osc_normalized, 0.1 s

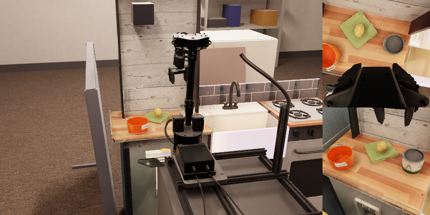R 287 -31 195, 17 2 -99, 22 -98 1, 50. Camera -921 231 561, 92 -14 -37, -16 -99 -1

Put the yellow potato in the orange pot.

[0.051, 0.046, -0.060, 0.003, 0.021, -0.056, -1.00]
